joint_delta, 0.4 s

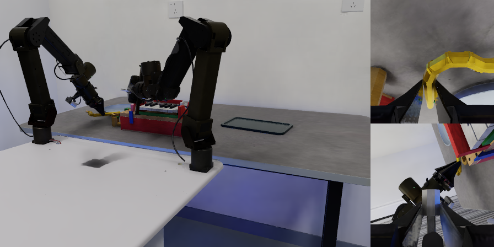R joints 66 78 26 45 6 104, 193 55 177, 51 85 -15, -31 1 -95, 20. L joints 5 79 40 -24 15 -147, 308 282 51, 43 -23 -87, 52 85 4, 13. Camera -817 -631 371, 88 40 -26, 41 -91 -1

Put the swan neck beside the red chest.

R500500500500500500489 L464423617331473619487
